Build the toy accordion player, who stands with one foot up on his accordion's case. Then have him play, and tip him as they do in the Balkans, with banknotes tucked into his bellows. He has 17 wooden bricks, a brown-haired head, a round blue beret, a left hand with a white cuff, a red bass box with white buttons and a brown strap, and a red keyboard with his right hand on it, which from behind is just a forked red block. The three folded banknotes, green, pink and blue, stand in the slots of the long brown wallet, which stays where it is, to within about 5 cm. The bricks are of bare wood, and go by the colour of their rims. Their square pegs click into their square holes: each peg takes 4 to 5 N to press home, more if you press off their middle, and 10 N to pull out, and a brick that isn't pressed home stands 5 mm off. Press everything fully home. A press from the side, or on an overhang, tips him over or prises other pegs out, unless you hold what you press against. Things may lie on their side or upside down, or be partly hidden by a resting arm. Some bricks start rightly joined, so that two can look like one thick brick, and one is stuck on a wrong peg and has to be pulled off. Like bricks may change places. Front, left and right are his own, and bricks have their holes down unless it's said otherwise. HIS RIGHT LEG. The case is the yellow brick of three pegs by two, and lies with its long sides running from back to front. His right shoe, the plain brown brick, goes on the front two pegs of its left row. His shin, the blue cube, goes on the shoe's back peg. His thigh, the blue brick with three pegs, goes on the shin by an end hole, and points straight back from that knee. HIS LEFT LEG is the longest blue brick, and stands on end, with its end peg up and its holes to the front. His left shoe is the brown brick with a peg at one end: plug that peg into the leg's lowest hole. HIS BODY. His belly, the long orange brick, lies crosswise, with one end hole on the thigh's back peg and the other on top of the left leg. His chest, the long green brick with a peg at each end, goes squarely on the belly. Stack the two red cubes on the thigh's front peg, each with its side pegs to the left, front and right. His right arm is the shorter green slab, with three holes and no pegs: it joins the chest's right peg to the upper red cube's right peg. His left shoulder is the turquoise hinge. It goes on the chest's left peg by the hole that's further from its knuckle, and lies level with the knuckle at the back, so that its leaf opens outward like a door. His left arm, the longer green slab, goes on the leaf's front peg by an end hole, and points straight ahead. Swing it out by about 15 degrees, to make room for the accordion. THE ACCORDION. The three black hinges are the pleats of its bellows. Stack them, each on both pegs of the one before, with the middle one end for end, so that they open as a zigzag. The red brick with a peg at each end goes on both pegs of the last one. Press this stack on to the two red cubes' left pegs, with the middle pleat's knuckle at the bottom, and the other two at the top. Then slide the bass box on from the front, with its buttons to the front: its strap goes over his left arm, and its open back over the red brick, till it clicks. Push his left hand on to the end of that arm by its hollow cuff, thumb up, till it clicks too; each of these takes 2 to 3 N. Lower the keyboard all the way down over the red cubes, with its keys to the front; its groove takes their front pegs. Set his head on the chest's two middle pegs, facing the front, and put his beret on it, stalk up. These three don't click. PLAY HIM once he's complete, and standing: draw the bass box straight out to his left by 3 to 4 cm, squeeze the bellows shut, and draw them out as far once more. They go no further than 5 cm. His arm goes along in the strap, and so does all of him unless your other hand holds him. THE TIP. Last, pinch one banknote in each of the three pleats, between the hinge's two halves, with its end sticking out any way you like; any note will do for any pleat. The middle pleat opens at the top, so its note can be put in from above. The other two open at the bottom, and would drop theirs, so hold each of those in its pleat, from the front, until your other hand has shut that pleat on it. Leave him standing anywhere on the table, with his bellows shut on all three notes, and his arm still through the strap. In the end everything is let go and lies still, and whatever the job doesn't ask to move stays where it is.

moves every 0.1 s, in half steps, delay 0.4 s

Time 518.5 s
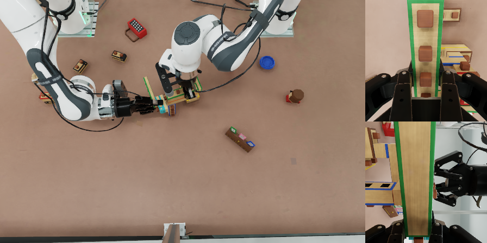C571 R487720340600500509500400499032e380629404 L508724353502600500467501594032e594616426

R513486520 L495508486
R513486520 L495508486
R515490516500498497490 L492506488
R514494512 L488504492
R515496511500498500490 L485502495498498504490
R517498509 L482498498
R517498509 L486500499
R517498509 L489500499
R517498509 L489500499
R517498509 L489500499
R517498509 L489500499
R517498509 L489500499
R517498509 L489500499
R517498509 L489500499
R517498509 L489500499
R517498509 L489500499
R511498506 L489500499
R506498503 L489500499
R503498503500500500490 L489500499
R500498500 L489500499
R499498501 L489500499
R497498500 L489500499
R499498501 L489500499
R500498500 L489500499
L489500499
L489500499
L489500499
L489500499
L489500499
L489500499
L489500499
L489500499
R504498502 L489500499
R507498505 L489500499
R511498506 L489500499
R514498506 L489500499
R515498508 L489500499
R518498508 L489500499
R518498508 L489500499
R518498508 L489500499
R518498508 L489500499
R518498508 L489500499
R518498508 L489500499
R518498508 L489500499
R518498508 L489500499
R518498508 L490500501
R518498508 L489500499
R518498508 L489500499
R517498509 L487500498
R514496509 L485500495
R512494511 L486502494
R514494512 L488504492
R513492515 L489504491
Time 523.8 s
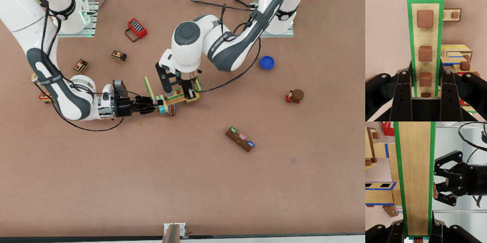C571 R487720340600500508501400499032e380629404 L508724353502600500467501594032e594616426

R513490515500498497490 L491506490
R513490518 L492506488497496503490
R515488519 L494508487
R515488519 L495508486
R513486520 L495508486
R513486520 L495508486
R513486520 L495508486
R513490518 L491506490
R514494512 L488504492
R515496511501498499490 L485500495498498504490
R517498509 L482498498
R517498509 L486500499
R517498509 L489500499
R517498509 L489500499
R517498509 L489500499
R517498509 L489500499
R517498509 L489500499
R517498509 L489500499
R517498509 L489500499
R517498509 L489500499
R517498509 L489500499
R511498506 L490500501
R506498503501500499490 L489500499
R503498503 L489500499
R499498501 L489500499
L489500499
R497498500 L489500499
L489500499
R499498501 L489500499
L489500499
L489500499
L489500499
L490500501
L490500501
L490500501
L489500499
L489500499
L490500501
L490500501
L489500499
L490500501
L490500501
L490500501
L490500501
L490500501
L490500501
L490500501
R503500503 L490500501
